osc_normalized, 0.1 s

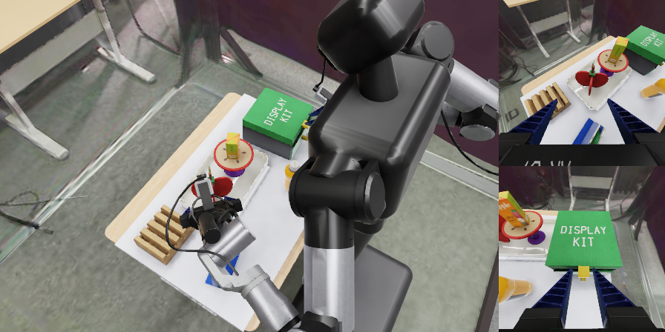R 227 -266 159, 76 6 -65, 9 -100 2, 40. L 315 215 211, 61 -50 -62, -63 -77 1, 103. Camera -57 585 1182, 29 -47 -84, -85 -53 0

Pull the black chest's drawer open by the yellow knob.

[-0.036, -0.004, -0.054, 0.004, 0.022, -0.008, 0.23, -0.050, -0.004, 0.007, 0.005, 0.008, -0.068, -1.00]
